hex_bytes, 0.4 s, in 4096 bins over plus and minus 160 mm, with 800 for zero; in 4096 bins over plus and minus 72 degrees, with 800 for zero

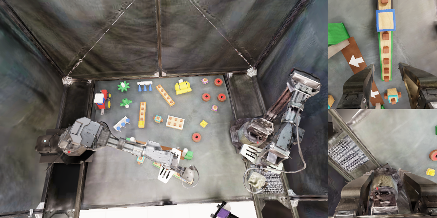R 358 818 130, 0 100 0, -86 0 52, 47. L 23 956 125, 5 100 -4, -46 -1 -89, 47. Camera 1033, 0 91 42, 100 0 0

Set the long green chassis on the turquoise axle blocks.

8008008008008008004347AF7FF7DF7FE7C87FA46A
